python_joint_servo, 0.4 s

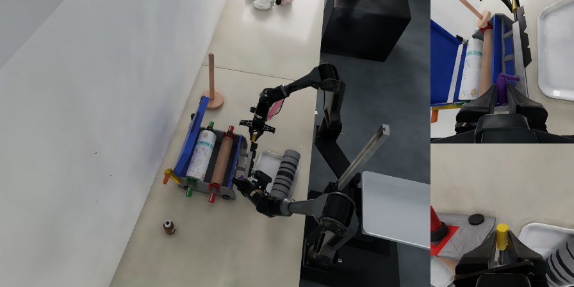R joints 13 104 -63 22 45 88, 332 -159 75, 8 27 -96, -100 -1 -9, 16. L joints -16 94 -39 77 -30 3, 342 103 124, 50 -62 -61, -77 0 -64, 16. Camera 316 639 1234, 13 -52 -84, -97 -25 0
right.servo_j([0.227, 1.811, -1.097, 0.376, 0.793, 1.533])
right.gripper.move(0.016)
left.servo_j([-0.273, 1.640, -0.677, 1.337, -0.519, 0.057])
left.gripper.move(0.016)

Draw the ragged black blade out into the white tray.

right.servo_j([0.045, 1.787, -1.064, 0.367, 0.850, 1.369])
right.gripper.move(0.000)
left.servo_j([-0.274, 1.639, -0.683, 1.335, -0.508, 0.055])
left.gripper.move(0.009)
